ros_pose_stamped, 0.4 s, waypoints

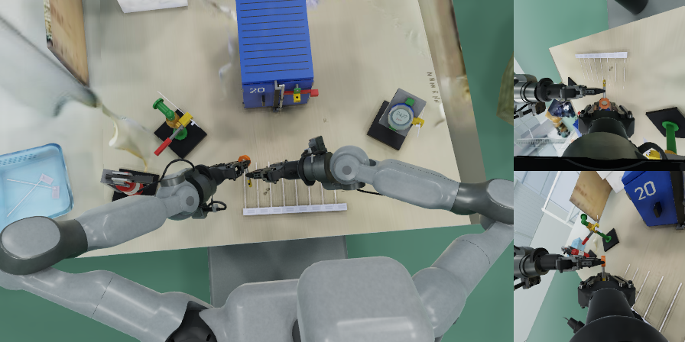R 378 88 144, 10 82 -57, 40 -56 -73, 9. L 409 103 161, 39 -56 -73, 11 82 -57, 33. Camera 109 85 1492, 20 -1 -98, -8 -100 0
right_pose: {position: {x: 0.3776, y: 0.0882, z: 0.1436}, orientation: {x: -0.871, y: -0.159, z: -0.137, w: 0.444}}
right_gripper: {position: 0.0095}
left_pose: {position: {x: 0.4093, y: 0.1028, z: 0.1606}, orientation: {x: -0.008, y: 0.929, z: -0.304, w: 0.209}}
left_gripper: {position: 0.0335}

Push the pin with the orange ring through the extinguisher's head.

right_pose: {position: {x: 0.3767, y: 0.0889, z: 0.1439}, orientation: {x: -0.871, y: -0.160, z: -0.136, w: 0.445}}
right_gripper: {position: 0.0234}
left_pose: {position: {x: 0.4101, y: 0.1018, z: 0.1618}, orientation: {x: -0.007, y: 0.929, z: -0.305, w: 0.210}}
left_gripper: {position: 0.0000}
